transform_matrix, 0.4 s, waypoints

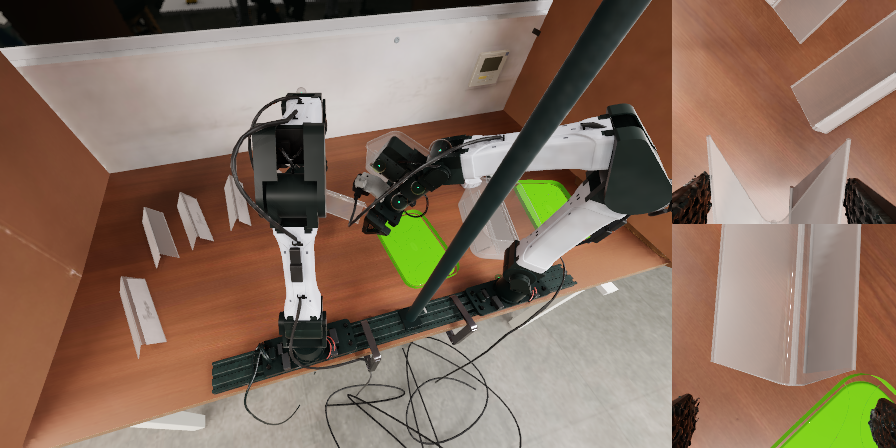R 231 27 129, 29 36 -89, 77 -64 -1, 82. L 363 174 133, 6 13 -99, 74 -67 -4, 61. Camera -168 234 667, 59 -16 -79, -26 -96 0
right matrix: 0.570 0.769 0.288 0.231 0.682 -0.639 0.356 0.027 0.458 -0.006 -0.889 0.129; gripper: 0.082
left matrix: 0.667 0.742 0.062 0.363 0.732 -0.669 0.131 0.174 0.138 -0.042 -0.990 0.133; gripper: 0.061

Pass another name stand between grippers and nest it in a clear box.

right matrix: 0.559 0.770 0.309 0.232 0.672 -0.638 0.375 0.026 0.485 -0.002 -0.874 0.141
left matrix: 0.634 0.766 0.101 0.362 0.754 -0.642 0.135 0.182 0.168 -0.009 -0.986 0.152; gripper: 0.057
